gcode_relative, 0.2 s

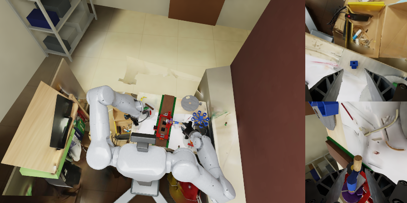R 362 -248 72, 66 44 -61, -70 7 -71, 30. L 354 118 64, -2 8 -100, 93 38 1, 36. Camera -155 -47 1355, 48 3 -88, 10 -99 2

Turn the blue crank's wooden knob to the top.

T1 G91 G1 X2.9 Y2.4 Z-3.4 A0.0 B0.0 C0.0 S30.7
T2 G91 G1 X0.0 Y0.0 Z0.0 A0.0 B0.0 C0.0 S35.4
